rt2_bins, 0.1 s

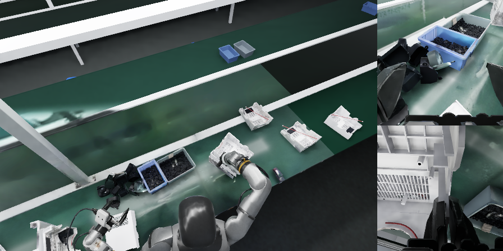R 363 -163 143, 42 15 -89, -68 70 -20, 3. L 163 342 167, 84 -48 -25, -49 -87 2, 82. Camera -104 32 1154, 57 -3 -82, -8 -100 -2

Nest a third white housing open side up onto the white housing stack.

0 129 128 127 126 135 129 255 128 128 128 128 128 128 0
